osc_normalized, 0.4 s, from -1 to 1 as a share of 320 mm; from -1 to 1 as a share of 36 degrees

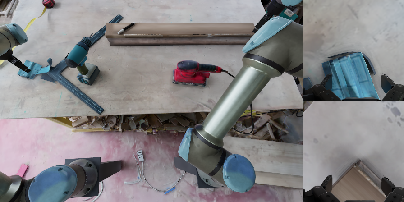R 746 -695 109, 0 0 -100, -66 75 0, 87. L 582 673 33, 0 0 -100, 62 78 0, 87. Camera 70 -2 758, 35 -4 -94, -6 -100 2

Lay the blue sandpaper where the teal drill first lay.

[0.000, 0.000, 0.000, 0.000, 0.000, 0.000, -1.00, -0.001, -0.001, -0.037, 0.000, 0.000, 0.000, -1.00]
